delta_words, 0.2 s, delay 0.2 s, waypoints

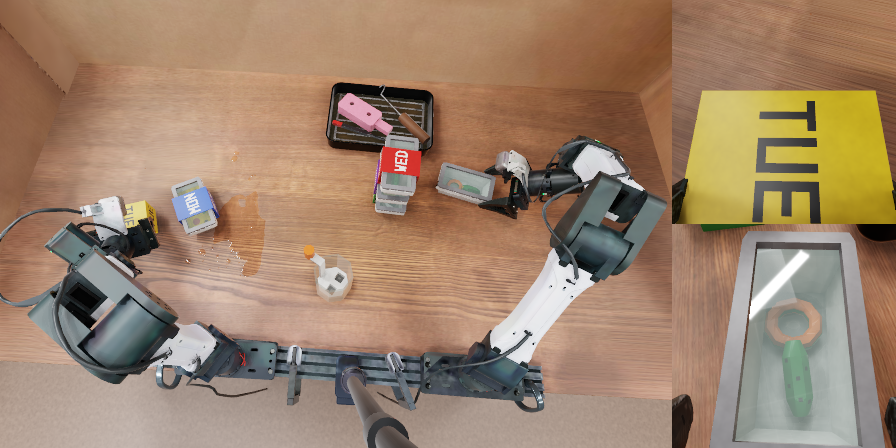R 372 807 410, -72 65 23, 30 -1 95, 91. L -442 800 306, -20 65 74, 97 0 26, 81. Camera 858, 1 93 37, 100 -1 0

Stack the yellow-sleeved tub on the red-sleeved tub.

R right 5 down 6 away 1 tipaway 0 open 1 L up 1 tipright 1 close 41
